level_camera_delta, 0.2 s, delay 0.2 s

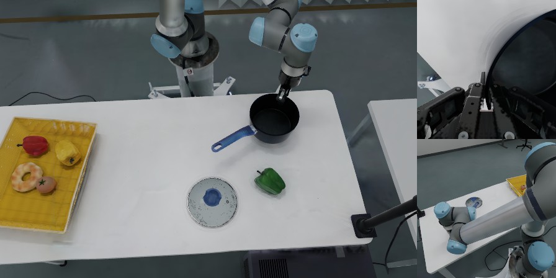R 253 934 629, -2 100 -6, -48 -6 -88, 6. Camera 1022, -2 89 45, 100 2 0

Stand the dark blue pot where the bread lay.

R503509503500500500494
